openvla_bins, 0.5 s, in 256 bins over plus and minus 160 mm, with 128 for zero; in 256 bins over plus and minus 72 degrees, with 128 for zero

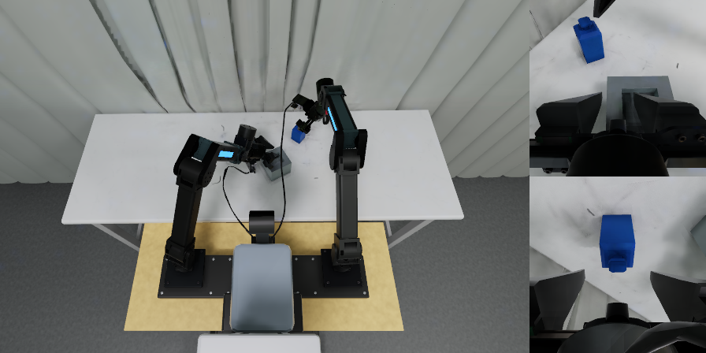R 163 -216 1188, -32 20 92, -61 70 -37, 71. L 40 -100 1172, 70 -2 71, 45 79 -42, 44. Camera 1081, -1 -46 -89

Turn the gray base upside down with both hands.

128 128 128 128 128 128 218 129 129 129 128 128 128 0
